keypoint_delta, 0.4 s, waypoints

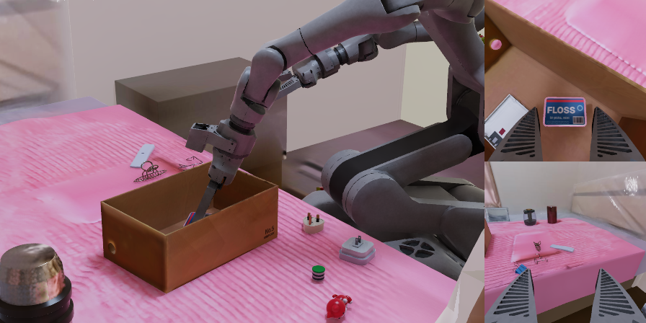R 58 671 2144, -90 37 -24, -27 -3 96, 119. L -96 786 1578, -38 92 6, 16 0 99, 100. Camera 833, 0 38 92, 100 0 0

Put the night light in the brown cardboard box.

L522391491499501505499501496
